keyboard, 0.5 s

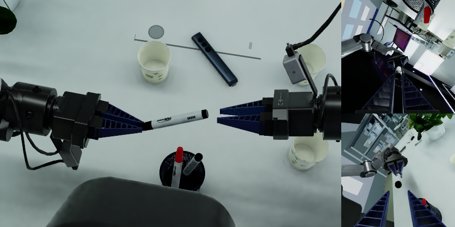R 91 856 320, -98 18 11, 21 71 67, 38. L -59 903 315, 98 9 -19, 12 53 84, 15. Camera 1140, 0 94 35, 100 0 0

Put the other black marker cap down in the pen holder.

R> a10 f2 w2 L> x15
